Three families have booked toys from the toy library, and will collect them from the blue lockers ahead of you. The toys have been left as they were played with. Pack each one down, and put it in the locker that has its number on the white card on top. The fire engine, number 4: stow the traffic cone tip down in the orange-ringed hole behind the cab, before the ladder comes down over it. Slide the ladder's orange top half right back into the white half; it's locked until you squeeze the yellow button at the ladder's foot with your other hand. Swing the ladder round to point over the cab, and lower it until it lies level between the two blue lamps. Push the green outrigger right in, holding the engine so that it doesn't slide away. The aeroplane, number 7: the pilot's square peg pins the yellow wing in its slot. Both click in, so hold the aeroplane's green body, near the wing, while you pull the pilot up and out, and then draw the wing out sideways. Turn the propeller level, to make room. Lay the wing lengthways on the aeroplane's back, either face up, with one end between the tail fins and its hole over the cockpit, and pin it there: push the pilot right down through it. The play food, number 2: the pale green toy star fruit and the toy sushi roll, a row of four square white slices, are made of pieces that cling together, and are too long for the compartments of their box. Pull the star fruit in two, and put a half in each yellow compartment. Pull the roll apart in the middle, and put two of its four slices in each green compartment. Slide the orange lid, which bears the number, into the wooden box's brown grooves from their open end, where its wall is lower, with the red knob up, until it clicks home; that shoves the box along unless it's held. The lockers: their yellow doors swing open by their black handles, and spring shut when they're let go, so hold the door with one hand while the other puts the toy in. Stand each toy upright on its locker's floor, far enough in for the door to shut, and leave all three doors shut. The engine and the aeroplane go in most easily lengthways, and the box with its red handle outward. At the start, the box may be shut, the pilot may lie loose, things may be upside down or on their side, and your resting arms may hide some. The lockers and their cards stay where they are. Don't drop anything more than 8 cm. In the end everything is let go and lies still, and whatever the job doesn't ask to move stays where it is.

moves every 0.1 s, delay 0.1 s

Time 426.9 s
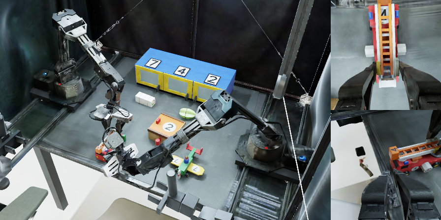C542 R442747456433544559566499575004 L446754488483593468410499544035

R476507505500499499500 L499502502
R479507509 L500501502
R483506510 L500501502
R485505509 L500501502
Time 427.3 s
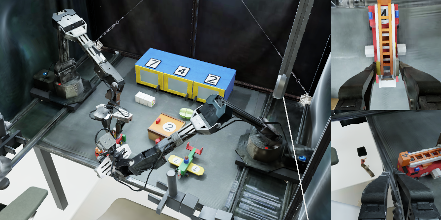C542 R436748456432544559565499576004 L446754488483593468410499544035

R487504507 L500502502
R487504506 L500502502
R488504506
R488503508
